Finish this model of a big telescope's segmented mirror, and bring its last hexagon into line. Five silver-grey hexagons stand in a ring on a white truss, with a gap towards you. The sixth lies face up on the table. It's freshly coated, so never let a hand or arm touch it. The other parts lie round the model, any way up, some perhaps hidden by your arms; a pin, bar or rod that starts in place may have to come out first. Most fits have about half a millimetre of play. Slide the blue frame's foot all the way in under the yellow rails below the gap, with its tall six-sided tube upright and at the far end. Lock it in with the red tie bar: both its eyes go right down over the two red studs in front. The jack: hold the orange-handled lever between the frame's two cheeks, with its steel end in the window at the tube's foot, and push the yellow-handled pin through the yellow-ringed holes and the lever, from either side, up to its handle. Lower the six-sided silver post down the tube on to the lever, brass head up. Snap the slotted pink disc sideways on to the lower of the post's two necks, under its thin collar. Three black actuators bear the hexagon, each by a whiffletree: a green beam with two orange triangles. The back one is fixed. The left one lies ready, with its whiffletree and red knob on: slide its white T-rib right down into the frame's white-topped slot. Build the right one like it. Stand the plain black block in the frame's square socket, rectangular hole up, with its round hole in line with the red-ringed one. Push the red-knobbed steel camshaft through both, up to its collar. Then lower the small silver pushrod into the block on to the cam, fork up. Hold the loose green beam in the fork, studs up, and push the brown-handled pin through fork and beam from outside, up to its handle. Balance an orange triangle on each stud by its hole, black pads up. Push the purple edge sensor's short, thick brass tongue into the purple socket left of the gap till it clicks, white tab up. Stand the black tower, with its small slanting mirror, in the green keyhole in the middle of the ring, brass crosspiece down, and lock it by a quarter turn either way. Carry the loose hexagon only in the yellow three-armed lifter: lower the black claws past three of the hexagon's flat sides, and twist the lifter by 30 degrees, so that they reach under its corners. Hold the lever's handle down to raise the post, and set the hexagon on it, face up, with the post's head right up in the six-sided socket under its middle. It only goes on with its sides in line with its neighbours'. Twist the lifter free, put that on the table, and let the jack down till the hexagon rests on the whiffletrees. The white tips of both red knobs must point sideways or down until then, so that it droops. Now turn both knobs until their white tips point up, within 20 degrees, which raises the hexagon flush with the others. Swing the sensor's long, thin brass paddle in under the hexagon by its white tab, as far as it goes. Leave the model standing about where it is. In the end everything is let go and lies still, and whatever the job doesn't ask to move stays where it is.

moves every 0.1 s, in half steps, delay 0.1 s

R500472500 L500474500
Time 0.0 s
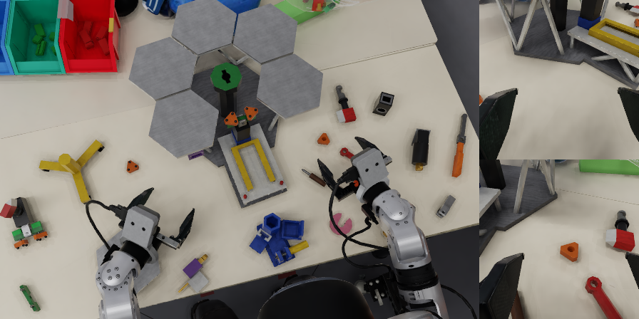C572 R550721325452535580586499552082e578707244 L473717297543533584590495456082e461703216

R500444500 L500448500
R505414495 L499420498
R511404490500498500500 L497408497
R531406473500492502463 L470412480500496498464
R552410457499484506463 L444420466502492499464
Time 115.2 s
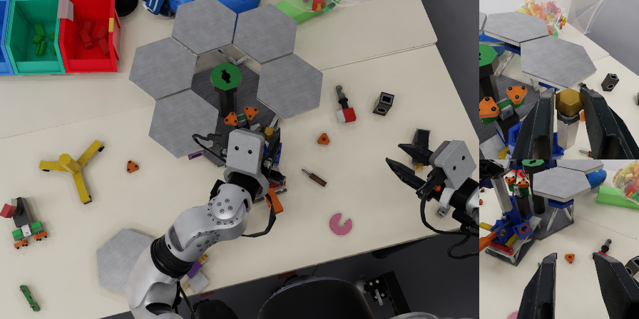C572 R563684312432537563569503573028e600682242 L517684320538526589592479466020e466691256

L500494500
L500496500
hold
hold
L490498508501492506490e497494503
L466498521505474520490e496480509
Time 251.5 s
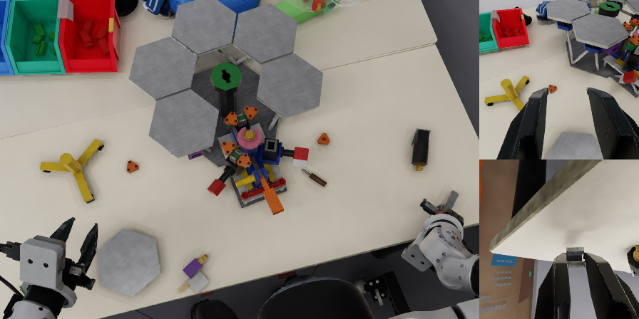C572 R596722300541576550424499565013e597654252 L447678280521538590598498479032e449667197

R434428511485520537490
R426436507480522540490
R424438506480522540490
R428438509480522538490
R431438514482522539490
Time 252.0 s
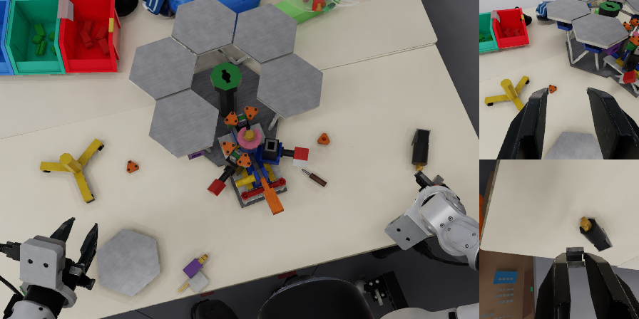C572 R581706304525590536436487576013e593644251 L447678280521538590598498479032e449667197

R428438517482522539490e522548520
R427440521485522537490e524574539
R431442520485522536490
R444452517482526533490
R444452519484526533490
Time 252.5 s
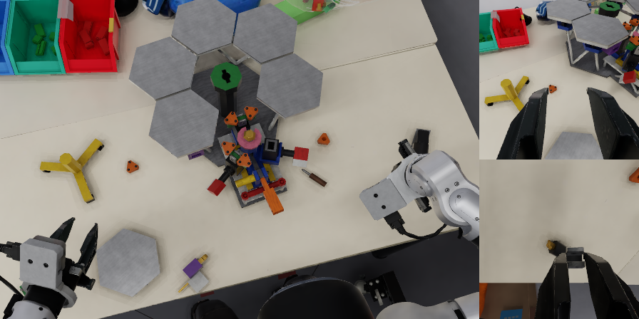C572 R565695308501598521451482586013e595654258 L447678280521538590598498479032e449667197

R441456523486526534490
R442464519484526533490
R439480514479526534490
R437486513479524536490
R434486517481524536490
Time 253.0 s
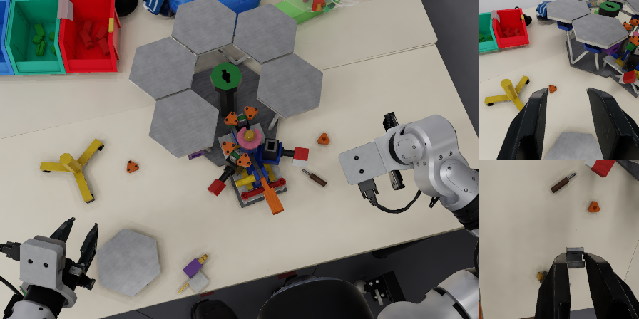C572 R551688313480597513471481594013e589657269 L447678280521538590598498479032e449667197

R431482520482524539490
R431482522484522539490e469494527
R431484522486522540490e472492522
R429494520485522537490
R425502519482520539490
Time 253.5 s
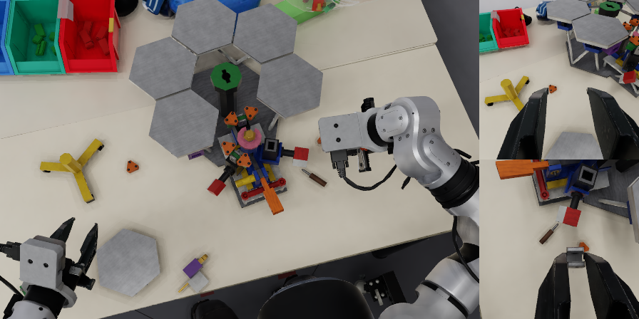C572 R536688317456590507492488599013e582659276 L447678280521538590598498479032e449667197

R426500523484522539490
R430498524486522540490
R453492517493514527490
R459492515496512524490
R460494513496510524490
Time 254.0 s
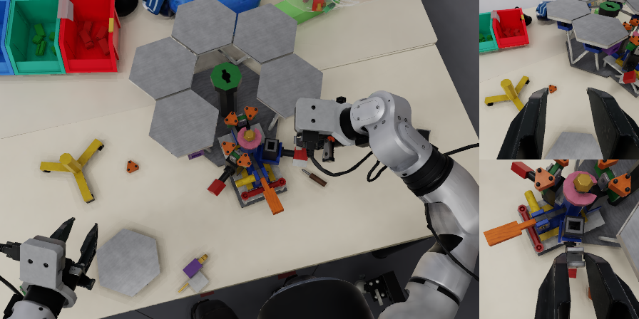C572 R525692321440579506507498600013e576665281 L447678280521538590598498479032e449667197

R456498510494510525490
R464492512497508522490
R471492509498506516490
R478494507499504512490
R481496504500502510490
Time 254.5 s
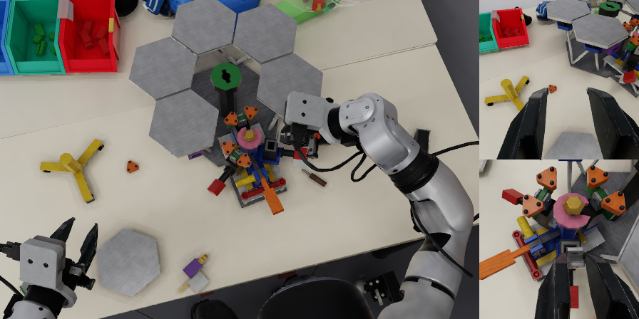C572 R518696323432573507514504599013e573670282 L447678280521538590598498479032e449667197

R483496502500502510490
R481494502501502513490
R481494504501500513490
R481490502502500511490
R488490499501500506490
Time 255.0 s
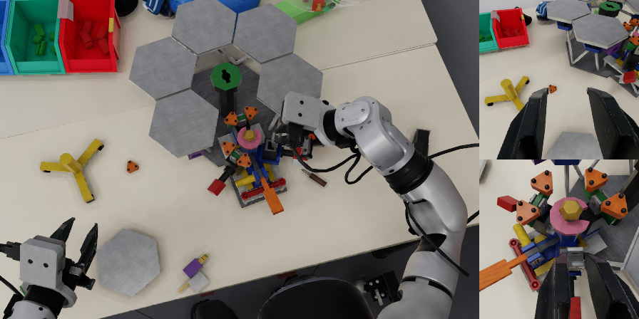C572 R516697323429570508515505599013e573672282 L447678280521538590598498479032e449667197

R492490498
R492490498
R492490498
R492490498
R493490496
R494490499
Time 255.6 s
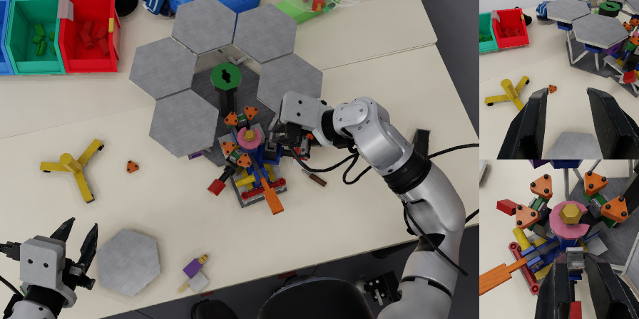C572 R516698323428569507516506599013e572672282 L447678280521538590598498479032e449667197

R496490501
R498494501
hold
hold
hold
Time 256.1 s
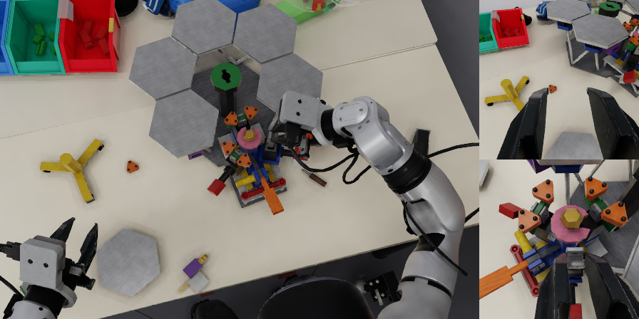C572 R515696323427568508515505599013e572672282 L447678280521538590598498479032e449667197

hold
R500500498497498495490
R500502498494498490490
R502510499495498488490
R504518499496500491490
R506516501
R504514501
